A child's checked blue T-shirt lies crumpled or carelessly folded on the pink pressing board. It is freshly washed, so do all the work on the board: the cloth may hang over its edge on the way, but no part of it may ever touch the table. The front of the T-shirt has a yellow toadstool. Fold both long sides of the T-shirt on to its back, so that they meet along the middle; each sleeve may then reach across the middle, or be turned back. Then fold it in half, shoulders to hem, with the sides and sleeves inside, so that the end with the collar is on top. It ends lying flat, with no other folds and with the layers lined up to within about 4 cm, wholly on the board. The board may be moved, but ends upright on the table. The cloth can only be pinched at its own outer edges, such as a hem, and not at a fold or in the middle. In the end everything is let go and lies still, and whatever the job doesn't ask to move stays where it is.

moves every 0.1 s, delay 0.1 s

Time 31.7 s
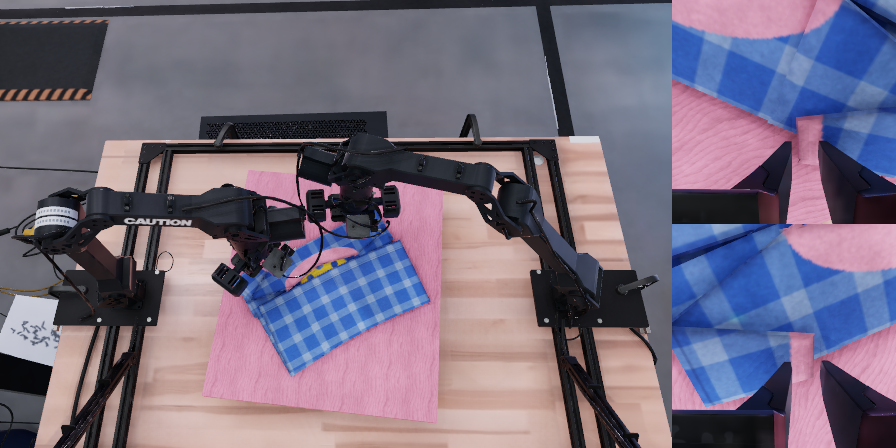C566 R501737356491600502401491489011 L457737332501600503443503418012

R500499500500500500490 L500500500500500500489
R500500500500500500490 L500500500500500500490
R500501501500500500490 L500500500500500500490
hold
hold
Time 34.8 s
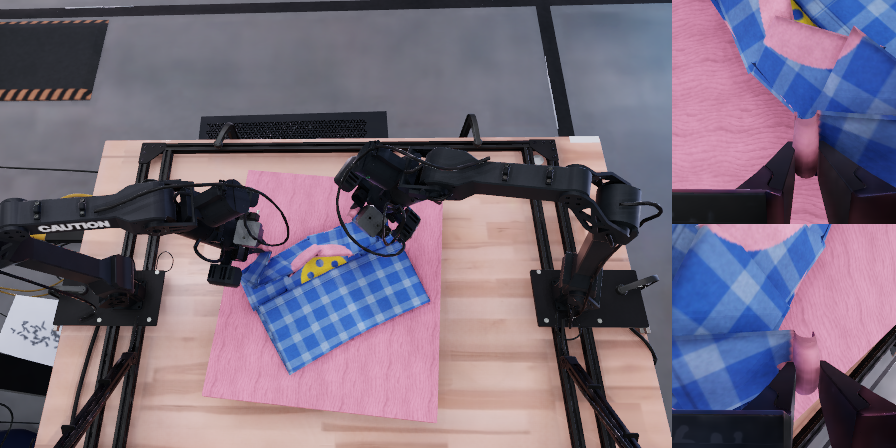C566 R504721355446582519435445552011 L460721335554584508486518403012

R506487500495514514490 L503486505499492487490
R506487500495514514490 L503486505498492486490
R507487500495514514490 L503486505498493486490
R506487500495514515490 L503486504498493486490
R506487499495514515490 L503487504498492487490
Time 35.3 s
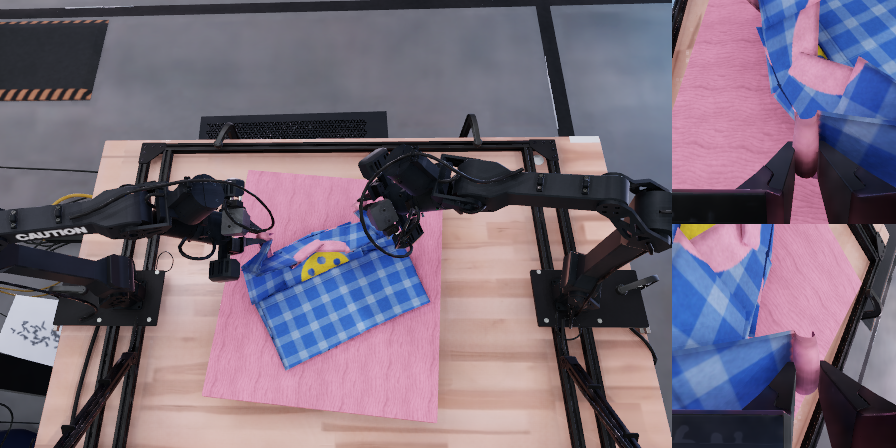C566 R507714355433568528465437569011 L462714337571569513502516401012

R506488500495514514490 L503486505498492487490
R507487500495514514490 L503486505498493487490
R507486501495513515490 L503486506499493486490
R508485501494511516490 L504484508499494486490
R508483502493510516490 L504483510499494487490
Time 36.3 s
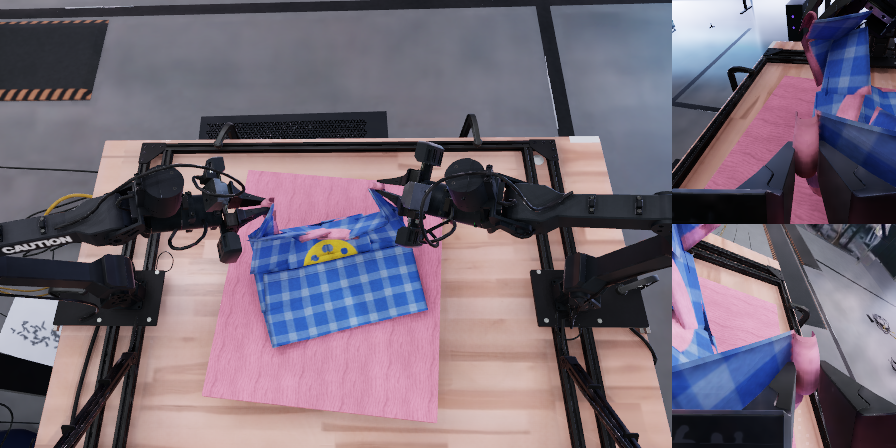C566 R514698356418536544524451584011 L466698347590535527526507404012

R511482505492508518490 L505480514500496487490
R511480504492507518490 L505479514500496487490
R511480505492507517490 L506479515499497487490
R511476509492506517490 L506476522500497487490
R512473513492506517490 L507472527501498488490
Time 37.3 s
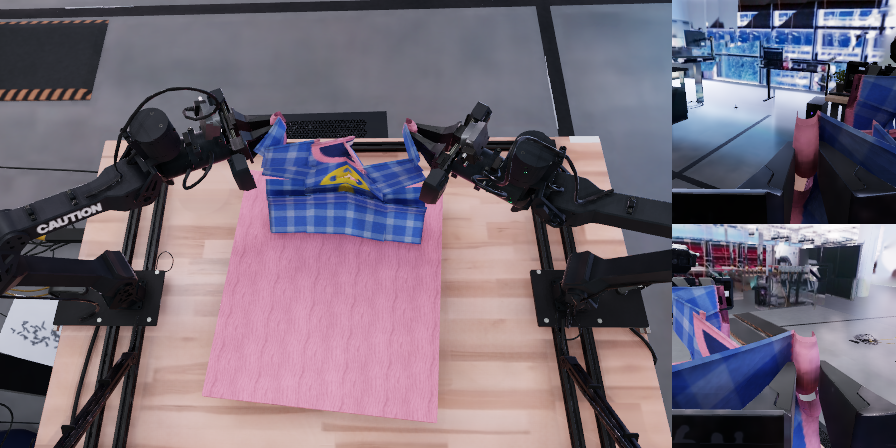C566 R527669370418499557557501582011 L472668375593494536536494407012

R533460518498500505490 L477462531501500497490
R538461517 L469460526
R540461517 L466462525
R540462516 L465461524
R540461516 L464462525
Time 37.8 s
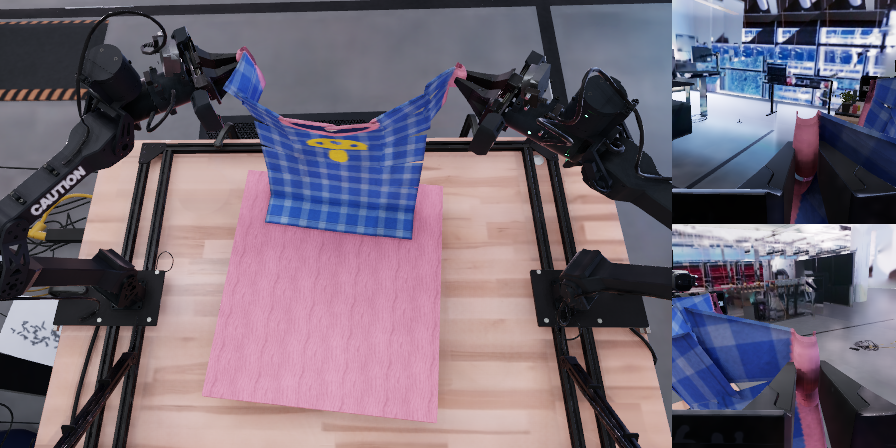C566 R544651379418496557557506582011 L459651389593490536536493407012

R540461515 L464462524
R540461515 L464461524
R524477509 L479476514
R507493503 L493493504
hold
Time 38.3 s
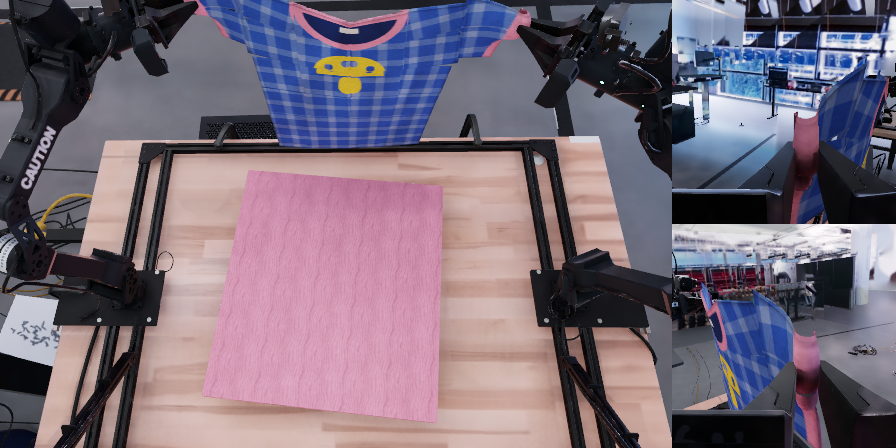C566 R560635385417495556556507583011 L445635399593490535534492406012

hold
hold
hold
hold
hold
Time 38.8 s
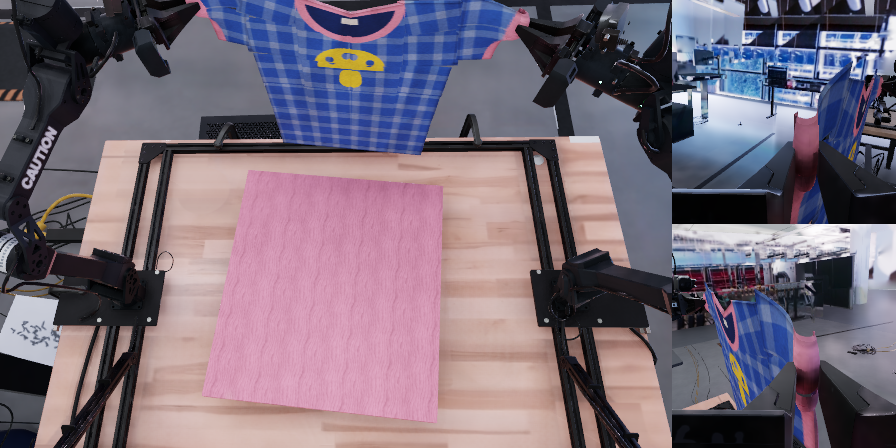C566 R560635385418495556556507583011 L445635399593490535535492407012

hold
hold
hold
hold
hold
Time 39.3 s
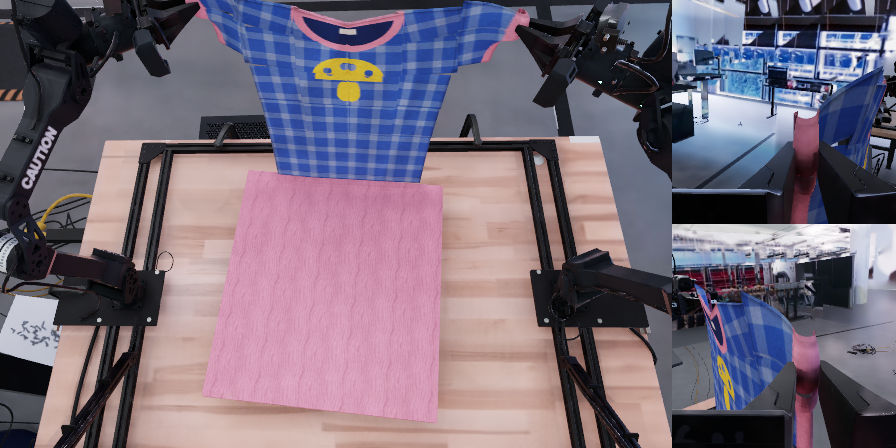C566 R560635385418495556556507582011 L445635399593490535535492407012

hold
hold
hold
hold
hold
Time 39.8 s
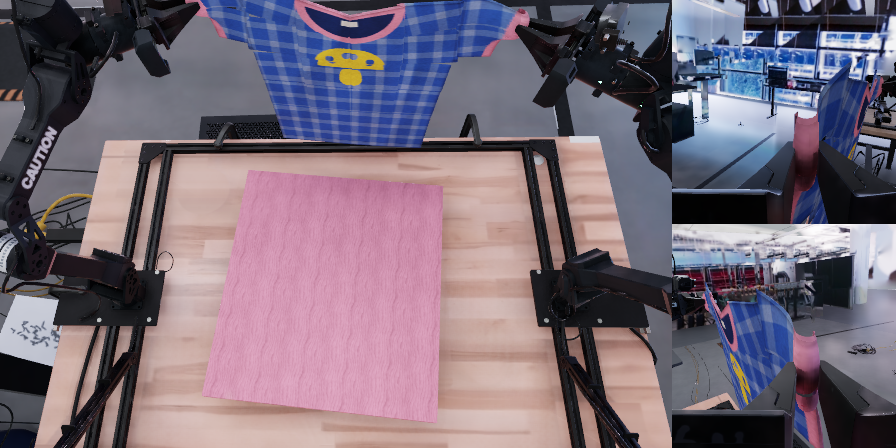C566 R560635385418495556556507582011 L445635399593490535535492407012

hold
hold
hold
hold
hold
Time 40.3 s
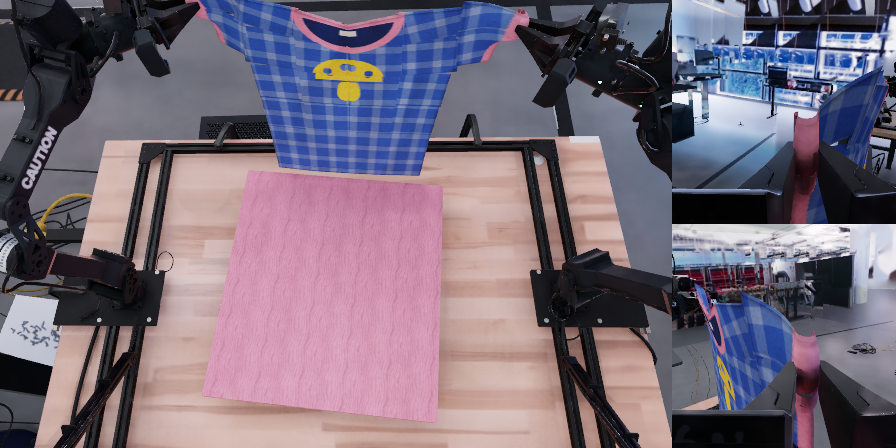C566 R560635385418495556556507582011 L445635399593490535535492407012

hold
hold
hold
hold
hold
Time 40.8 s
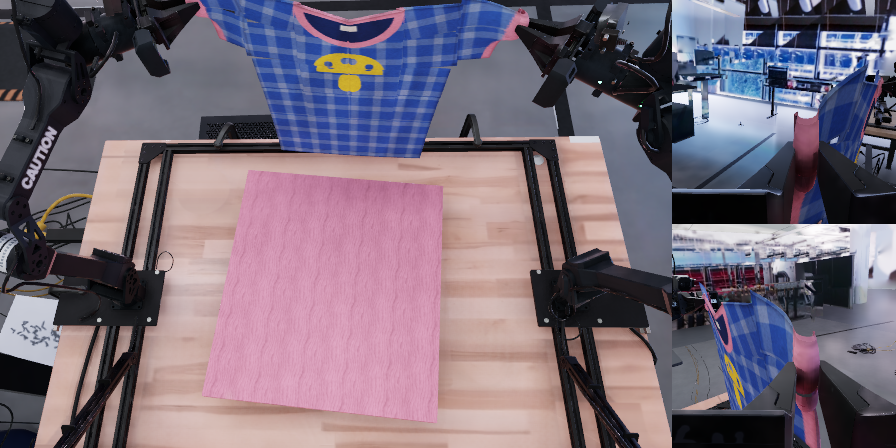C566 R560635385418495556556507582011 L445635399593490535535492407012

hold
hold
hold
hold
hold
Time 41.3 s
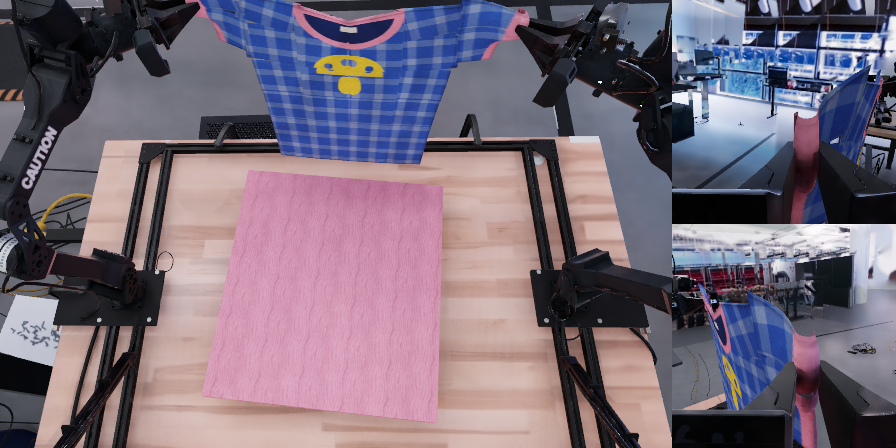C566 R560635385418495557556507582011 L445635399593490535535492407012

hold
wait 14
R500506499 L501505499
R500512499 L500512499
R500515498 L500515498
R500514497 L500515498
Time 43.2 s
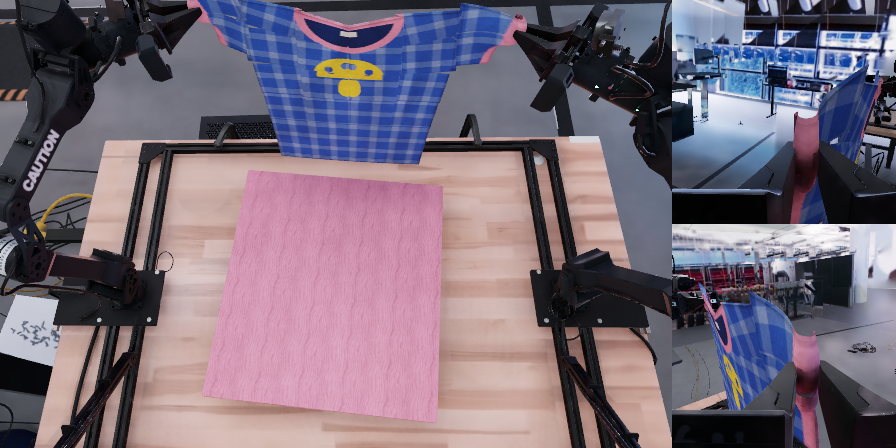C566 R560639385418496557556507582011 L445639398593490535535492407012

R500514498 L499514497500500501490
R500514496500500499490 L499513495
R500512494 L499514494500500502490
R499513493500499498490 L500513492
R500513493 L500512492501501501490
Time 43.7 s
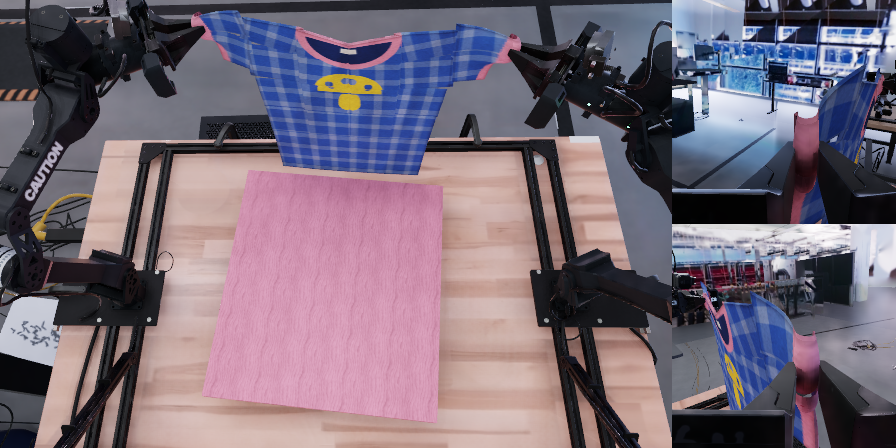C566 R560645383417496556556507583011 L445645396593492536535493407012

R500510493 L499511494
R499508491501499499490 L499508492500501501490
R498508489 L499508488501502501490
R498508488501498498490 L499507486502502501490
R499508488 L499509487501502502490
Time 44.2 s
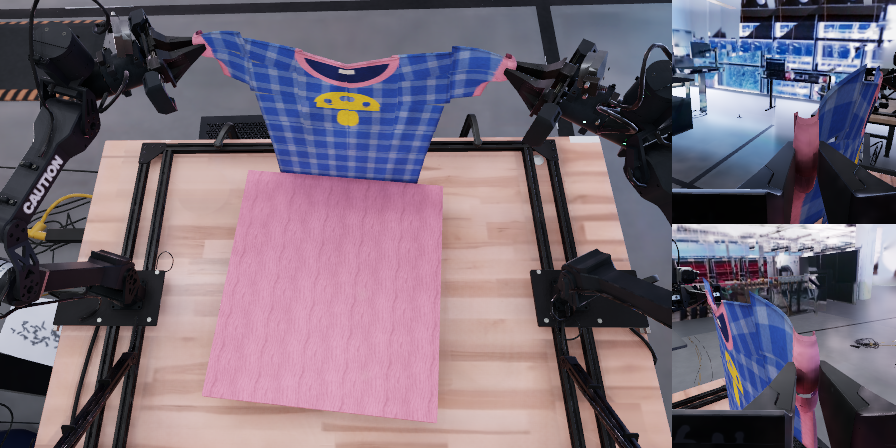C566 R559650378416498555555505583011 L444650391594493534533495406012

R498507488501498498490 L499507488
R498506486502498498490 L499506487502502501490
R499505487503498498490 L499504486503502501490
R498504486503498498490 L499503485504502501490
R498504486503498498490 L499504485504502501490
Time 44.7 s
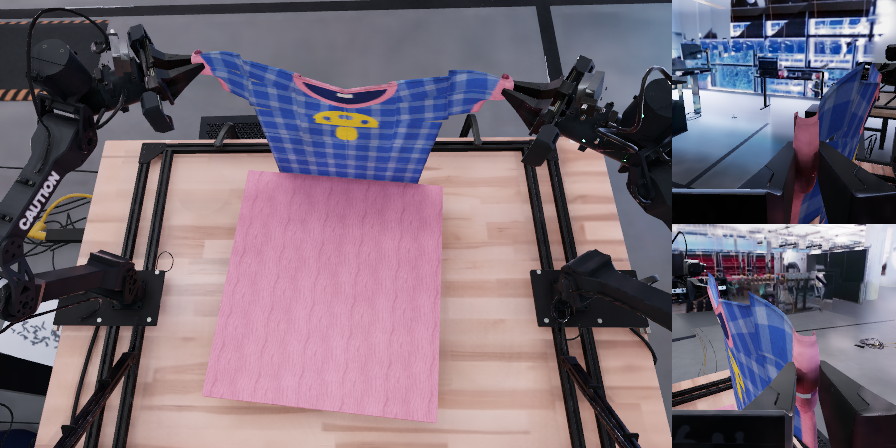C566 R558653371414499552552500586011 L444653385595494531531498405012

R499504486503498499490 L498504486503502501490
R499504486504498498490 L498504486504502501490
R498503486504498498490 L499504485504503501490
R498503485504498498490 L499504485504503501490
R498503485503498498490 L499503485504503501490
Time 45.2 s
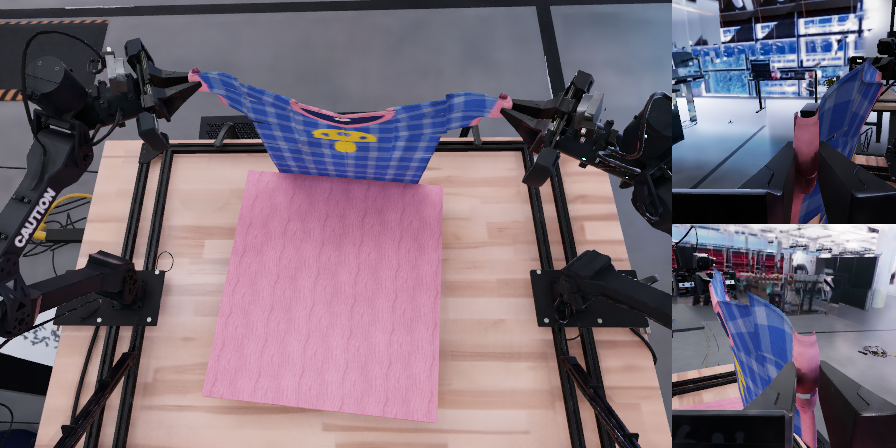C566 R557655364413498548548493587011 L443654378596493527527505404012

R498503485504498498490 L499504486504502501490
R499504486504497498490 L498504486504503502490
R499505486504497498490 L498505485504503502490
R498506487503497497490 L498506486504503502490
R498505486503496497490 L499506485504504502490
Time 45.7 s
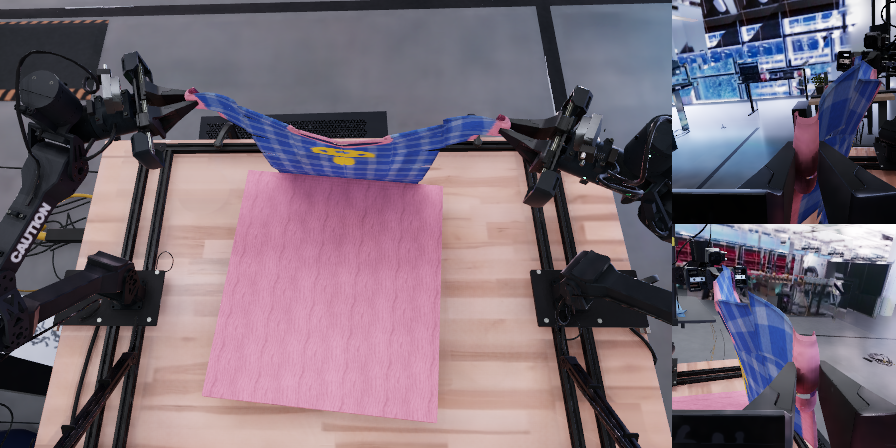C566 R556657356410499544543485589011 L442656370598494521521514403012

R499505487503497497490 L499506487503503502490
R498506486503496498490 L499506486503504502490
R498507486503496497490 L498507486504504502490
R498508488503496496490 L498507486504504503490
R498507486503496497490 L499508486503504503490
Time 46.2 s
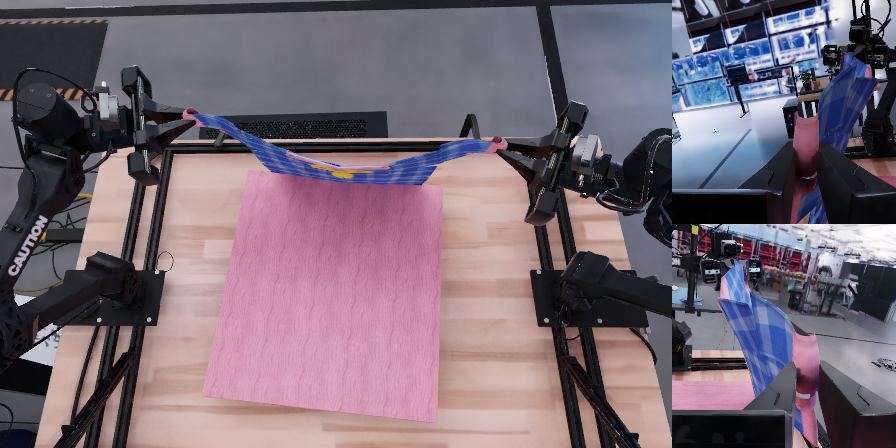C566 R555660350407502538537479591011 L441659364599496515515520403012

R498508487503497497490 L499507487503504502490
R498508487503496497490 L499507487504505502490
R498507488503496497490 L499509487503505503490
R498508487503496497490 L498508487504504503490
R498509487502496496490 L498509487503504503490
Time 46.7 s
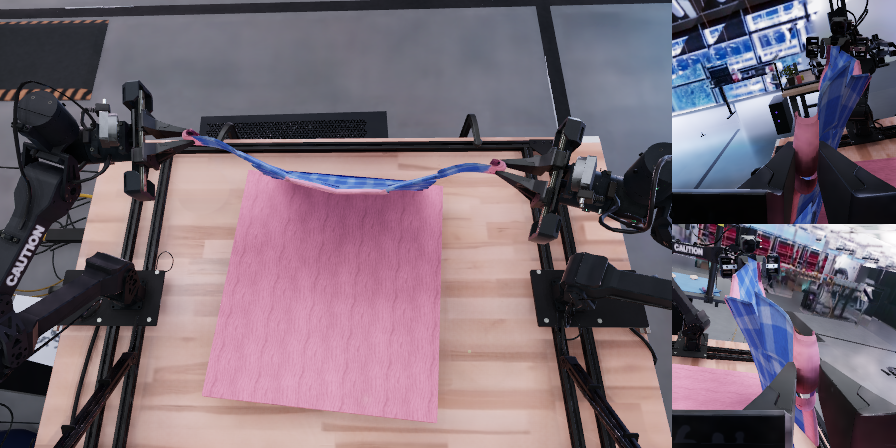C566 R555663342405503531529472592011 L440663356600500507507526404012

R498509488502496496490 L499508487503504503490
R499508488503496497490 L499509487503504503490
R498509488503496497490 L499510488503504503490
R498510489503496497490 L499510488503504503490
R498510489502496496490 L499510487503504502490
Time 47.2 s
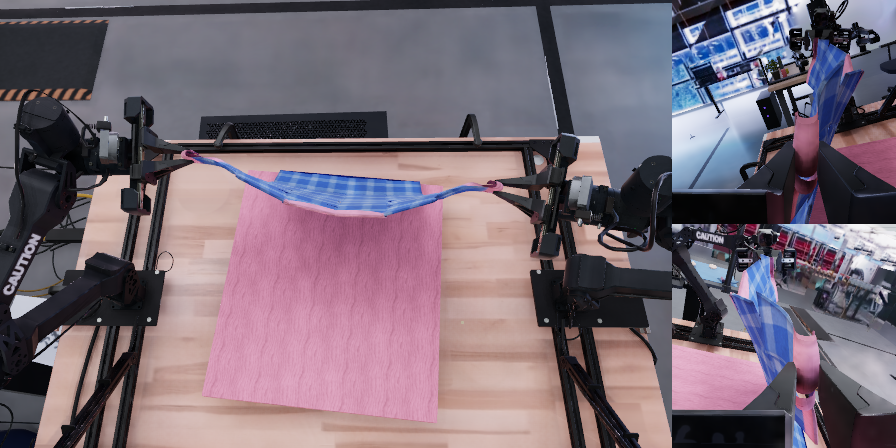C566 R554668336403508525521466592011 L440668350600505501499532405012

R498509489502496497490 L499510488504504502490
R498509489503496497490 L499510489503504503490
R498511489503497496490 L499510489503504503490
R498510489503496497490 L499510488503504503490
R498511489502496497490 L499510488503504502490
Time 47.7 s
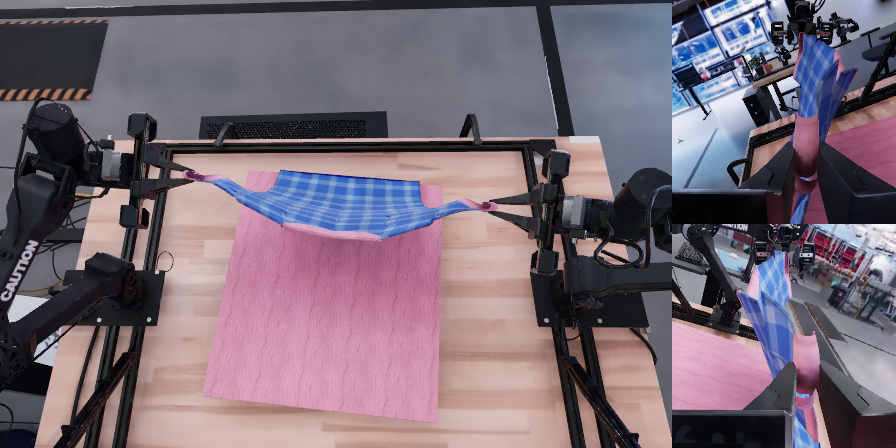C566 R553672331403513519513462591011 L439672345599509495492536407012

R498510489502496497490 L499510489503504502490
R498510489502496497490 L500510489503504503490
R498511491503497496490 L499511489503504503490
R498511489503496496490 L499511488504504503490
R498510488503496497490 L499510489503504503490
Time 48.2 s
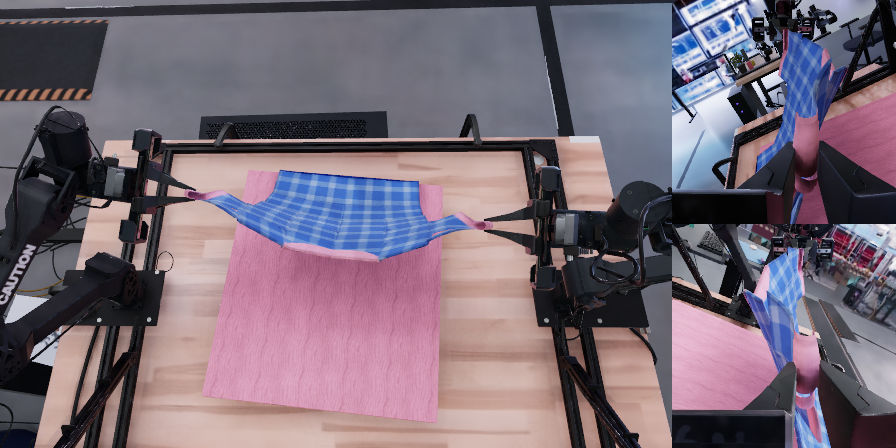C566 R552677326402518513504458591011 L439678339598514488484541410012

R498510489502496497490 L499510489503504503490
R498511489502496496490 L499511489503504502490
R497512490503496496490 L499511489504504502490
R497511489503496497490 L499510489504504503490
R498511490503496497490 L499510489503504503490
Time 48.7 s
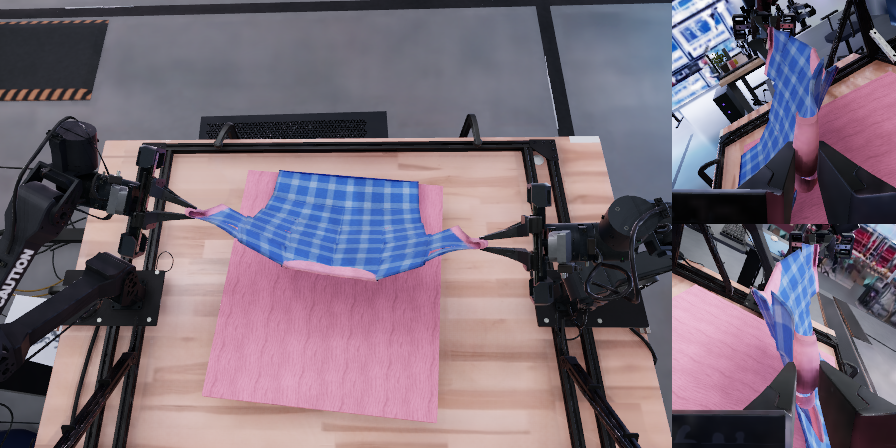C566 R550683320403523507495453588011 L438683333596520482475545414012

R498510489503496496490 L499510489503504503490
R498511490503496496490 L500511490503504503490
R497511489503495496490 L500512490504505503490
R497512490503495497490 L500512489504506502490
R497511490504494497490 L500512489504505503490
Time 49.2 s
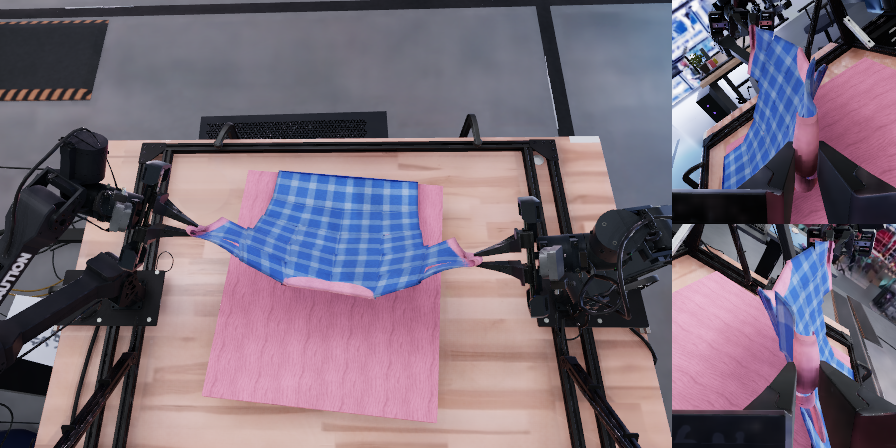C566 R549689315404529501486450585011 L438689328593526476465550420012

R497511490504494496490 L500511490505505503490
R498511490504494496490 L499511490504506503490
R498512489504494496490 L499512491505506502490
R497512490504494496490 L500511490505506502490
R497512490504494496490 L500511490505506503490
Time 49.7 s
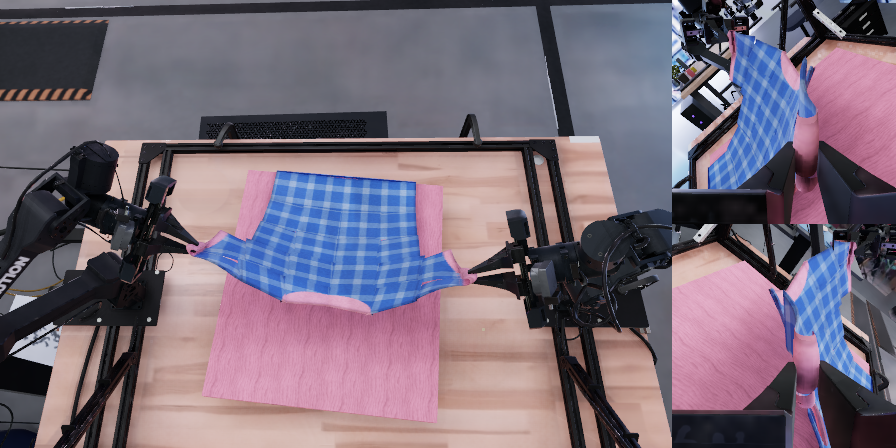C566 R548694310407536494474445579011 L437694322590532469456555429012

R497512490504494496490 L500511490505505503490
R497512489504494496490 L500512490505506503490
R497512490504494496490 L500512490504506503490
R498512490504493496490 L500512490504506503490
R497511490504493496490 L500512490504506503490
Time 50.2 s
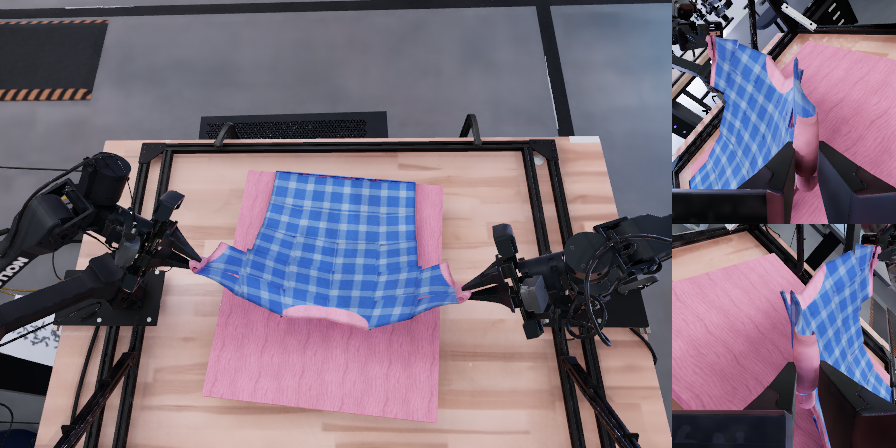C566 R546700305410542488463442573011 L437699317585539464447558438012

R497511490504494496490 L499511490505506503490
R497512490504494496490 L499511490505506502490
R497512491504495497490 L500512490505506502490
R498512490505494496490 L500511491505505503490
R498511490505494496490 L500512490506505503490
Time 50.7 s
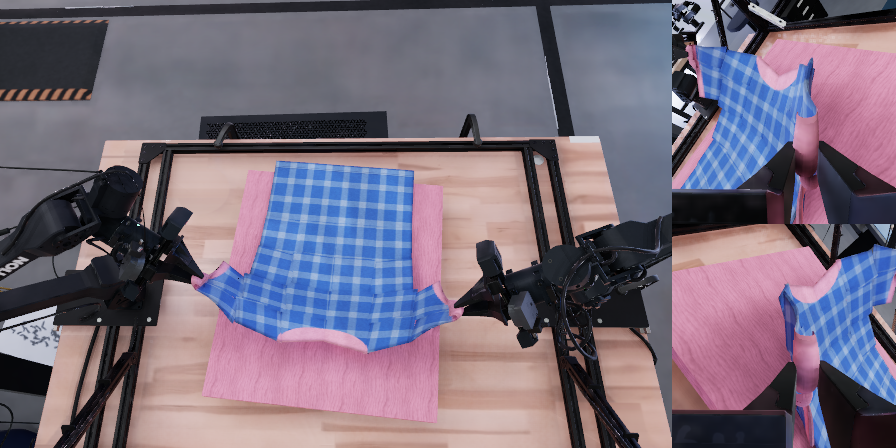C566 R545707300416550482451441564011 L437705312579546459439560449012

R497510491504495497490 L500511490505505502490
R497510490505495497490 L500510490506505502490
R497510489506495497490 L500509490507505502490
R497510489507494496490 L500510489507505503490
R497509490507494496490 L500511489507505502490
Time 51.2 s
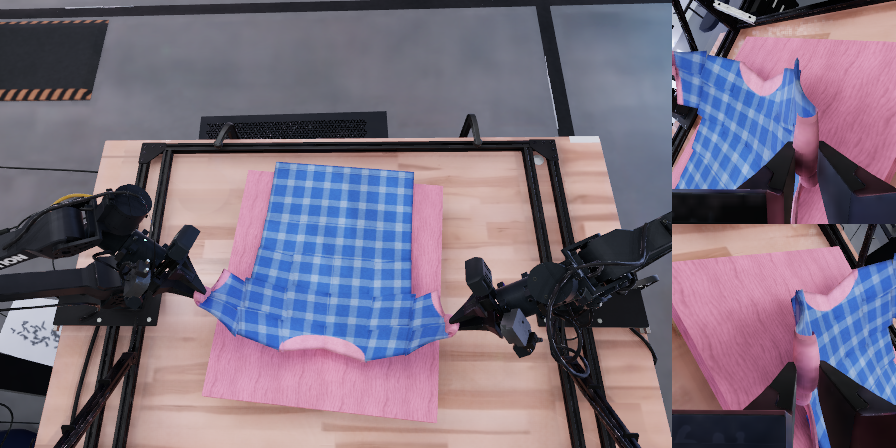C566 R543712295421558479441438552011 L437711307572554457431562462012

R498507492505496497490 L500508492505504501490
R498507491506496498490 L500508492506504501490
R497508490507496497490 L500508490508504501490
R496509489508496497490 L500510488509504502490
R496509489508495497490 L500509489509504502490
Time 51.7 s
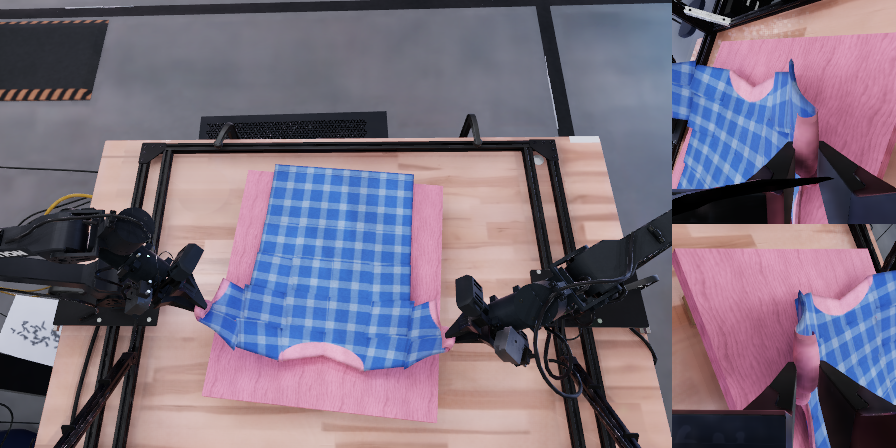C566 R542716290426564480434437541011 L437715302568560459428564474012

R498505492506497498490 L500507493506503501490
R498505492506497498490 L500507493506503501490
R497507490507496497490 L501508490507504502490
R497509489508495496490 L500509488509504502490
R497509489508495497490 L500509489508504501490
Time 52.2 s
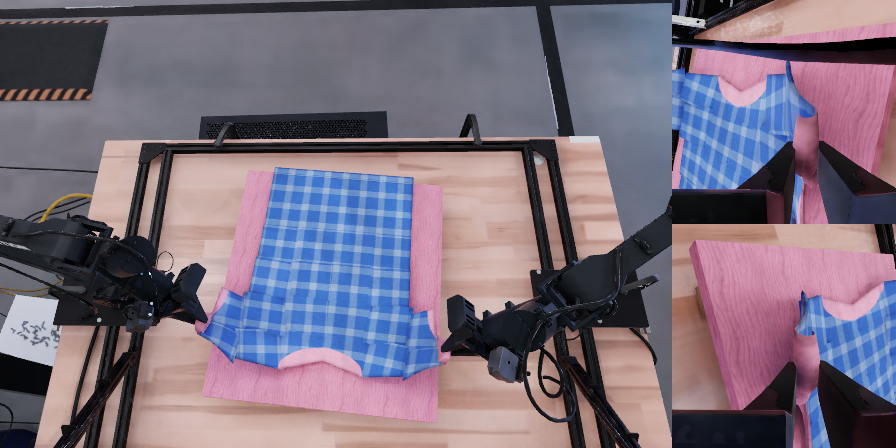C566 R541720286430570483429436529011 L437718297564567462425565488012

R498506493505497498490 L500507493505503501490
R498506493506498498490 L500507493505502501490
R498506491506498499490 L500507491507502500490
R498508490507497498490 L500507490508502500490
R498506491506498499490 L500506492506502500490
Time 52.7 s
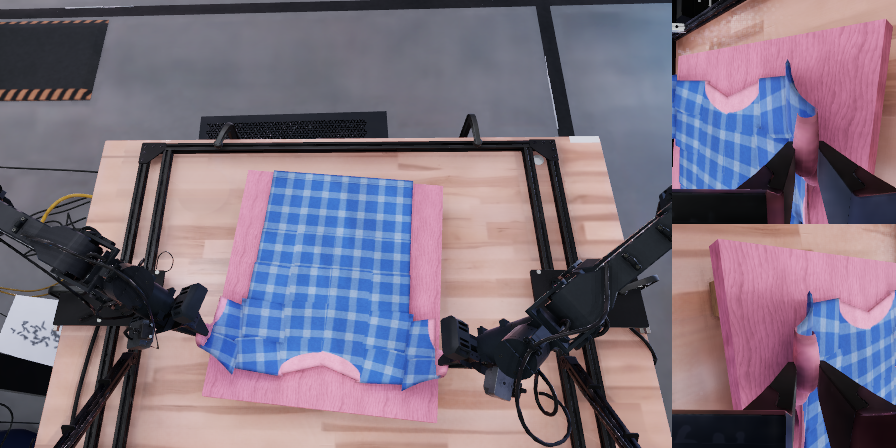C566 R540724281434574487425436518010 L437722293562572467424565499012

R498505492505498499490 L499506492505502500490
R498505493505498499490 L500506493505501500490
R498503496503499499490 L500504495504501500490
R499502496503499499490 L500503496503501500490
R499503495504499500490 L500503495503501500490
